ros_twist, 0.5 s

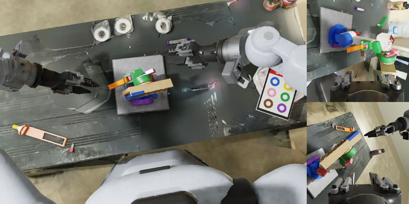R 413 -94 403, 23 77 -60, 45 46 76, 38. L 379 141 330, -21 -74 -64, 11 -67 73, 49. Camera 118 1 1500, 16 -3 -99, -18 -98 0

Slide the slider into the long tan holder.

right_twist: {linear: {x: -0.014, y: 0.033, z: 0.009}, angular: {x: 0.00, y: 0.36, z: -0.14}}
right_gripper: {position: 0.039}
left_twist: {linear: {x: -0.001, y: 0.106, z: -0.070}, angular: {x: 0.26, y: 0.01, z: 0.03}}
left_gripper: {position: 0.047}
